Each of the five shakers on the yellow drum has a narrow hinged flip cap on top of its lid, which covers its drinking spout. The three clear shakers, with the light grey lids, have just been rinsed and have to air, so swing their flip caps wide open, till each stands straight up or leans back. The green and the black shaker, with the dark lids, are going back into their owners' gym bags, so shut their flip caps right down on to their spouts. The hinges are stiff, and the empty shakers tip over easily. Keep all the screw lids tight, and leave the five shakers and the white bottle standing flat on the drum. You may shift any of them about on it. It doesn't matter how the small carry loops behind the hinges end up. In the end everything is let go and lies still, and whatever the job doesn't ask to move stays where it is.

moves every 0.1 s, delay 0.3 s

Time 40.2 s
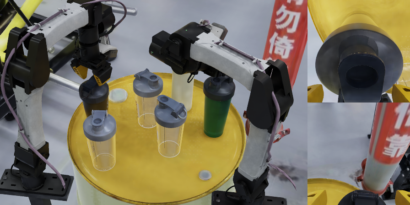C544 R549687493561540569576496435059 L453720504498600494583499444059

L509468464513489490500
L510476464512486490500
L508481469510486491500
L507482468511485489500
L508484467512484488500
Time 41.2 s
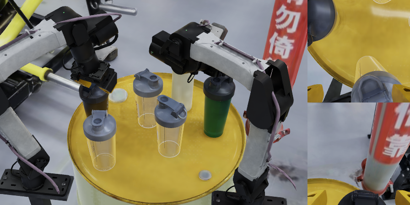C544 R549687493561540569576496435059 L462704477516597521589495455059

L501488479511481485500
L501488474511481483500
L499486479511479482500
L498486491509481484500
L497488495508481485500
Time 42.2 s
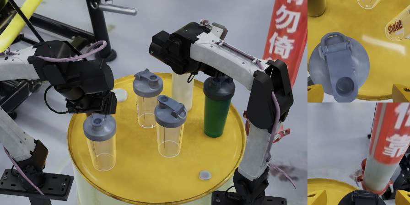C544 R549687493561540569576496435059 L464702454527585544596481477059

L498491499506489487500
L499491500505490488500
L499491501505490488500
L499491501505489487500
L499492502504491489500
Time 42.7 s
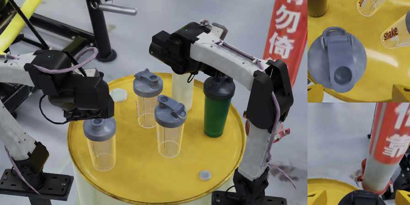C544 R549687493561540569576496435059 L463701451530580552595473486059

L500492503503493491500
L501492504503496493500
L501493504502498494500
L501493503502499495500
L500494503502499496500
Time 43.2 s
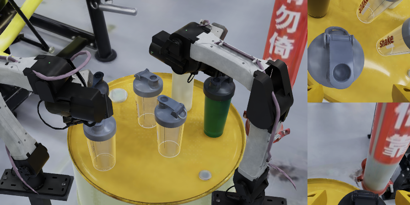C544 R549687493561540569576496435059 L463700450531576558594466494059

L500494503502500497500
L500495502
L499496501
L499498500
hold
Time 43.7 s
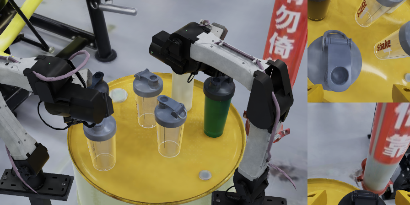C544 R549687493561540569576496435059 L463699450532573560593464495059

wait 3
L499507504501498504500
L499513509503497509500
L498522514507496516500
L498527517509496521500
L499522513508498517500
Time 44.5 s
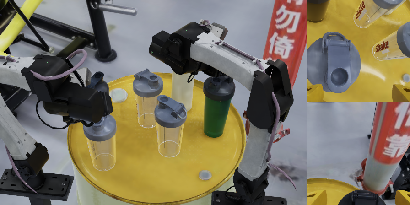C544 R549687493561540569576496435059 L463699451533573560593463494059

L499517513507498516500
L499515512507498514500
L499516513507498515500
L498514511506499513500
L499511510505499510500
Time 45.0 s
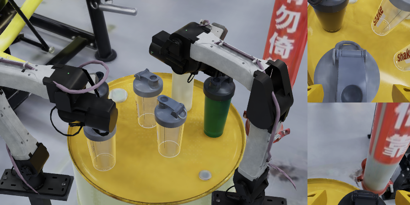C544 R549687493561540569576496435059 L462706455516572568598482496059

L500510509504500509500
L501510509503500508500
L501510509503500508500
L501510508502500507500
L501508506502500506500
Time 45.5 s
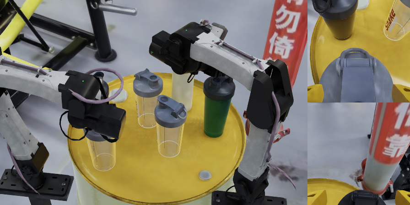C544 R549687493561540569576496435059 L461710459506569572600495496059

L500506504501500505500
L501505503501500504500
L500505503501500503500
L500505503
L500505503
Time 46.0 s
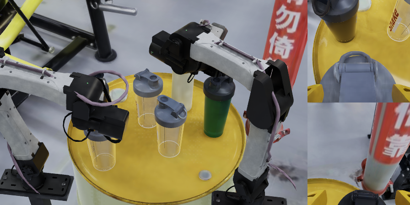C544 R549687493561540569576496435059 L461711460504568573600499496059

L501503503
L501502502
hold
hold
hold
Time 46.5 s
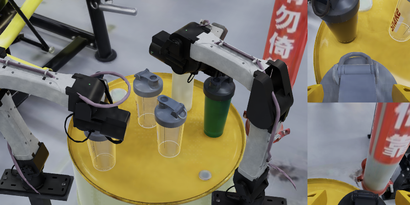C544 R549687493561540569576496435059 L462713461502568574600502496059

L500500500500499500462
L500501500500499500462
L500500500500499500481
L500500500500499499489
L500505500497501499489
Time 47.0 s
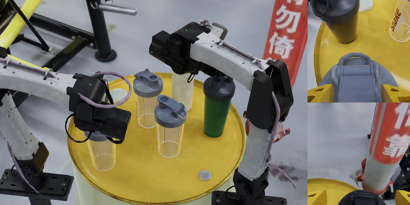C544 R549687493561540569576496435059 L462713461502567574600502496037

L500509500495502500489
L499509499495502500490
L498508497490503501490
L498508496485503502490
L497507495480505503490
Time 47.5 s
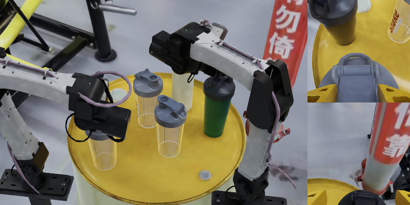C544 R549687493561540569576496435059 L462713462503567574600502494034

L498506492476507503490
L499505489473509504490
L500505486471512505490
L501505485471513506490
L501505484471515506490
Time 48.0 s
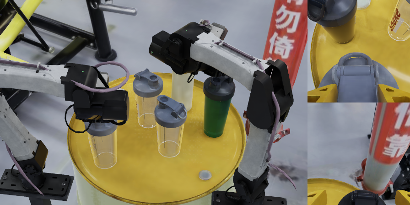C544 R549687493561540569576496435059 L462712466504574567600500494034

L502505483471515505490
L503505483472515505490
L504506483473515505490
L504506483475514505490
L503506482481512504490
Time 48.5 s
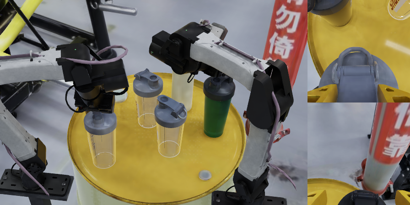C544 R549687493561540569576496435059 L462712467505589545599501487034

L503507482485510502490
L502507483488507502490
L502507484489505501490
L502507484490504501490
L502507484490503501490
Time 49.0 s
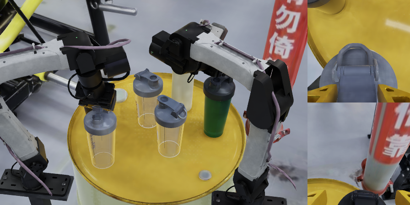C544 R549687493561540569576496435059 L463712467505595530598502478034

L502507485490503501490
L502507485490503501490
L502507485490503501490
L502507485490503501490
L502507485490503501490
L502507485490503501490
L502507485490503501490
L501503492495502500490
L500500499499500500490
L500500500
L499500498499500500527
L500500498499501500527
L500499494501503500517
L499498491503504499500
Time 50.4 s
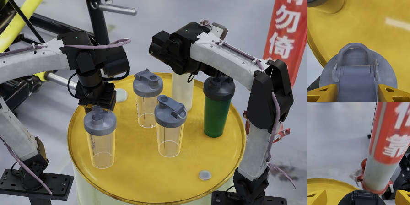C544 R549687493561540569576496435059 L463712467505595530597502477038

L498497489509505498500
L498494489515506496500
L498491493520505493500
L497490497523503492500
L497491500525502492500
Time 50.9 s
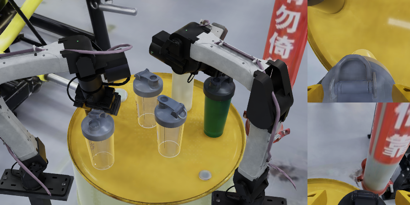C544 R549687493561540569576496435059 L462713464504594534596506472059

L498491502525501492500
L499491504526500491500
L499490504526500490500
L500490504526501489500
L500489505526501489500
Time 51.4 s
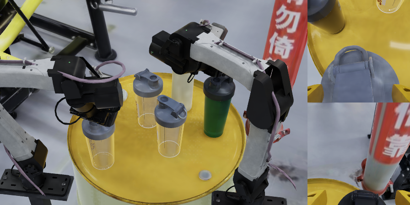C544 R549687493561540569576496435059 L462712462512581558593511465059

L500489504525502488500
L501489503525503488500
L501490503526503489500
L501490503526502489500
L503490502523502488500
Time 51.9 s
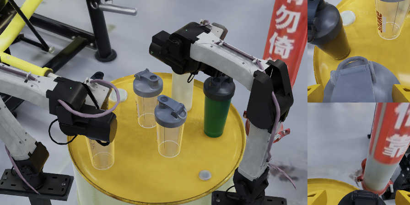C544 R549687493561540569576496435059 L462712462520557579592516465059

L504490500518503485500
L505490499515504484500
L504491498514504485500
L504492497509503488500
L505494496504503488500
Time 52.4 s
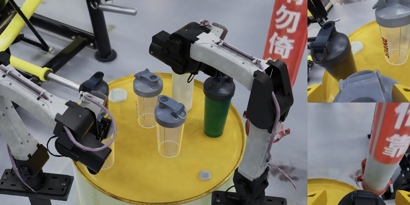C544 R549687493561540569576496435059 L461710463525529592592522468059

L504495496500502491500
L502497497500502495500
L501498497
L501498497
L500499498
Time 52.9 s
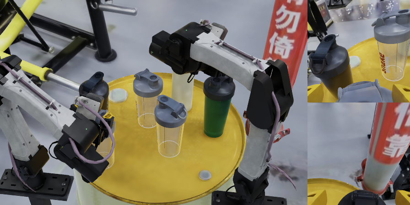C544 R549687493561540569576496435059 L461708463529517594593516468059

hold
hold
hold
hold
L499497501495499498500
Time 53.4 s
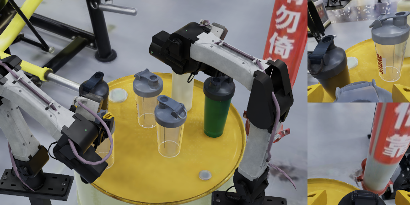C544 R549687493561540569576496435059 L462708463531516594593515467059

L500494501489498495500
L499493503484496498500
L499492503482494503500
L498496504480493508500
L499500503477494509500
L499503502474494508500
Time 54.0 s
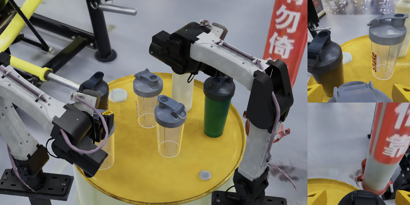C544 R549687493561540569576496435059 L462707463531524592594504467059

L500505501473495508500
L501507499471496507500
L502509498470497507500
L503509495472499505500
L504509492474502504500
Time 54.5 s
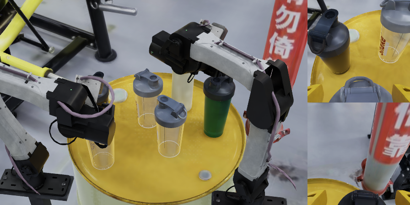C544 R549687493561540569576496435059 L461707465519550585597503477059

L505506491480503502500
L506502492487503500500
L507498494492503499500
L506495497495502498500
L506494498497501497500
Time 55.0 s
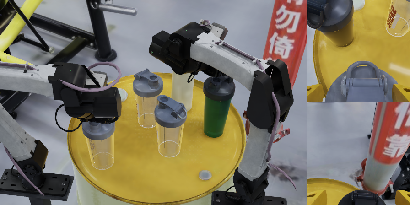C544 R549687493561540569576496435059 L460712465510573567598504480059

L506494499497500497500
L505495500498500497500
L503497500
hold
hold
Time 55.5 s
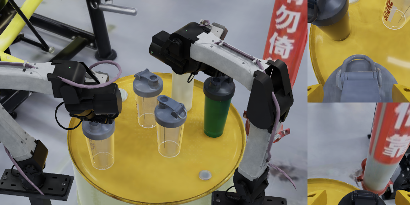C544 R549687493561540569576496435059 L461711464512576563598503479059

hold
hold
hold
L500500501500500500462
L500500501500500500462
L500500500500500500481
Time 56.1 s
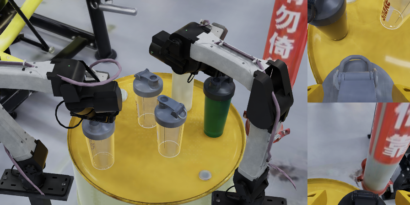C544 R549687493561540569576496435059 L462711464513577563598502478059

L500500500501500500488
L500504500498500500488
L500507500497500501488
L499510500495501501490
L499510499491501503490
L498509498486501504490
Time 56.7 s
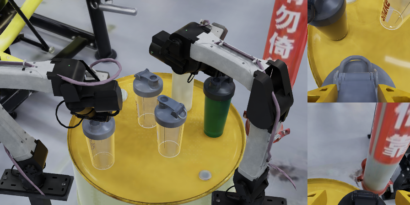C544 R549687493561540569576496435059 L462711464513577563598501479034

L498509496482502506490
L500509494479503507490
L501509493478504507490
L501509493477504507490
L500509492478505507490
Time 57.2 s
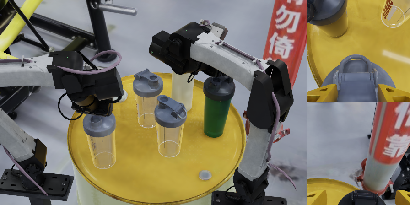C544 R549687493561540569576496435059 L462711467511583554598499481034

L501509491480505506490
L501509490485505505490
L501509490490505504490
L500509490493504503490
L499509492494502503490
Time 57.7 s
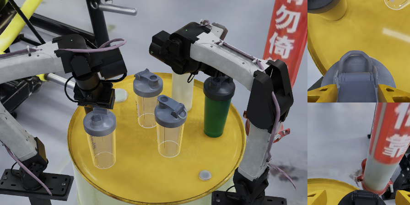C544 R549687493561540569576496435059 L462711468508593535598499481034

L499509492494501503490
L499509492494501503490
L499509493495501503490
L499509494495501503490
L499509495496500503490
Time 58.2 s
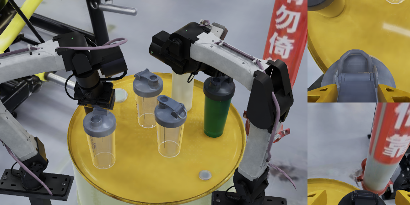C544 R549687493561540569576496435059 L462711467508594533598500478034

L500509495496500502490
L500509495496500502490
L499509494496500503490
L499509494496500503490
L499509495496500503490
L499509495496500502490
L499509495496500502490
L500504498498500501490
L500500500499500500490
L500500500499500500526
L500500500500500500526
L500498498503502499517
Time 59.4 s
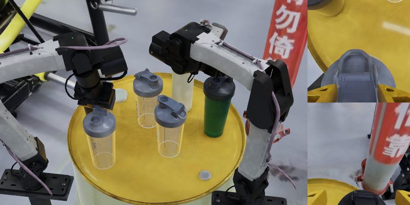C544 R549687493561540569576496435059 L462711467508594532598500478034

L499496497506503499500
L498494497513504498500
L496494498519505497500
L495492503525503496500
L494491508528501495500
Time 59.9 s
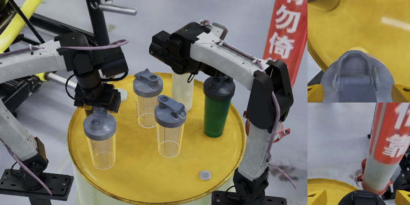C544 R549687493561540569576496435059 L463712464508595529597499475058

L495491512530500495500
L495491513530499494500
L496490514531499493500
L497489514531499491500
L498488515532500490500
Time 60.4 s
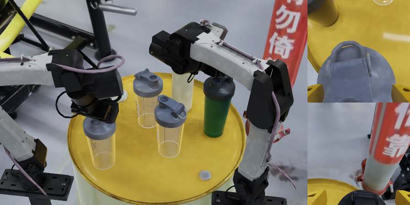C544 R549687493561540569576496435059 L463712461514586549593505464058

L499486515532500489500
L499483515530499488500
L500480515529498487500
L501481513522498488500
L501483510515498489500
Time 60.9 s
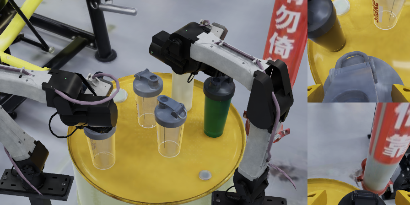C544 R549687493561540569576496435059 L462713462520567572591514461058

L501485507510499491500
L500488505508499493500
L500489504507500494500
L500490504507500494500
L500491504506500495500
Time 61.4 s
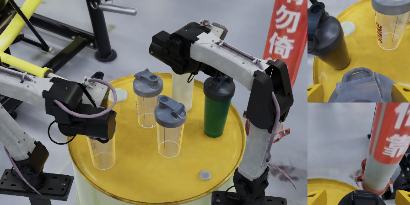C544 R549687493561540569576496435059 L462710465523553581592514464058

L500494503504499497500
L500496502
hold
hold
hold
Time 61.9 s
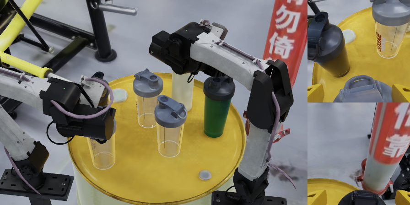C544 R549687493561540569576496435059 L462708466525548584593511465058

hold
L500501499500500501467
L500501499500500501467
L501501500499500500484
L501502500499500500493
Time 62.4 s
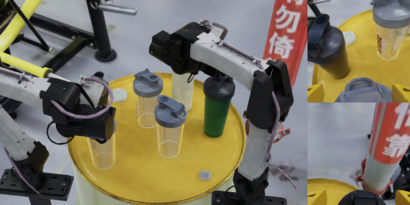C544 R549687493561540569576496435059 L462707466526547585593511466050

L500506501497500501493
L500510502494500501493
L500510503489500502490
L499510503484500503490
L499510501479501505490
